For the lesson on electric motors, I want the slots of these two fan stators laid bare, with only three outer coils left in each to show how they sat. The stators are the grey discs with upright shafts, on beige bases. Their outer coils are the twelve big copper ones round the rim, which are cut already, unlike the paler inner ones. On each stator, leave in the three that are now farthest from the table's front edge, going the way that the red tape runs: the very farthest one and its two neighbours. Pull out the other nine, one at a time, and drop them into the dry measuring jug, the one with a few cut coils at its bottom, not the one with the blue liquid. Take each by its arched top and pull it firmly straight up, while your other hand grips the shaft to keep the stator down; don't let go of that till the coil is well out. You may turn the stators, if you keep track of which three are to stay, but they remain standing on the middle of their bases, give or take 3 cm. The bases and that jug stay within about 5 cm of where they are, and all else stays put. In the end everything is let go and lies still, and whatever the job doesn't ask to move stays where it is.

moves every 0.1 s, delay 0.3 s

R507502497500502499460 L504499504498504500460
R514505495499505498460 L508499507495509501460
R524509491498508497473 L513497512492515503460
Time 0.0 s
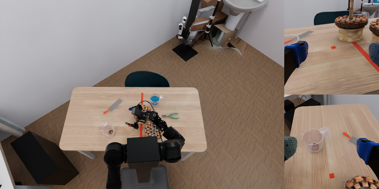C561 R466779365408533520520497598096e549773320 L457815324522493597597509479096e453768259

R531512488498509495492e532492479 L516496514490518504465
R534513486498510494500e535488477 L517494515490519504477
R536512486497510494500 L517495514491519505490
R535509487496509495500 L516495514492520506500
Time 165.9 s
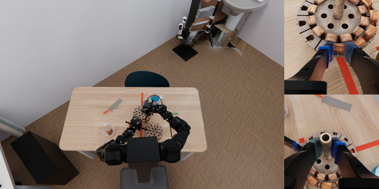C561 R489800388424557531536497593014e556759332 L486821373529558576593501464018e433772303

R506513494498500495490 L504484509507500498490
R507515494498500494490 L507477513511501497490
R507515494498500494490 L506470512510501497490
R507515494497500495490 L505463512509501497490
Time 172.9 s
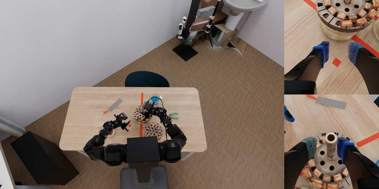C561 R490801387427556539547499588031e551771322 L467815372562559553565500424031e418760304

R501500499500498499488 L515503506501503500500e507501513
R501501498500499499487 L512503506e506500512
R503506497499499497487 L508503505
R504508497498499496490e508492505 L505501505
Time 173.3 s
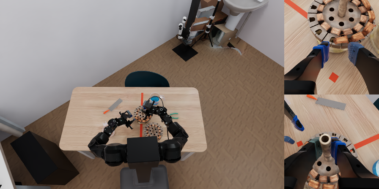C561 R490800388427556539546498589014e553768325 L475816376565558550560501420031e423763309

R506511496498499495490e509491506 L504501502
R507511497499499494490 L503501502
R507510497499499495490 L503503503
R507510497498500495490 L504504503
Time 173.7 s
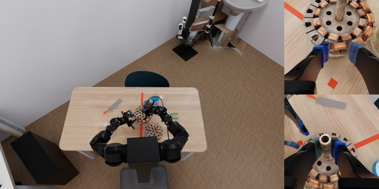C561 R490800388427556538545498589014e554767326 L478816377565557549560501420031e425764312

R507510497498500495490 L504505502
R507510497498500495490 L504505502e503499508
R506510497499500496490e506495502 L502504502e502498507
R506510497499500496490e506495502 L501500502
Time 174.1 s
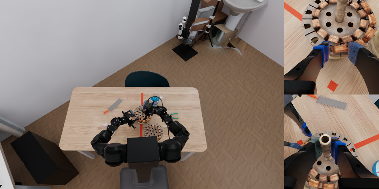C561 R490800388427557538545498589014e555766327 L479818378565557549560501420031e426764313

R507510497499500496490 L500499502
R507510497498500495490
R506510497498500496490
R506510497499500496490
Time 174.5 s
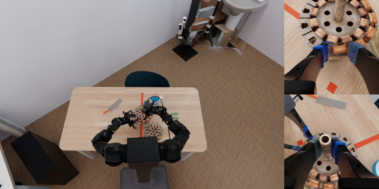C561 R490800388427557538545498589014e555765327 L480819378565558549559501420031e426764314

R506510497499500496490
R506510497499500496490
R506509497499500496490 L500502500
R506509497499500496490 L500505499500498500500
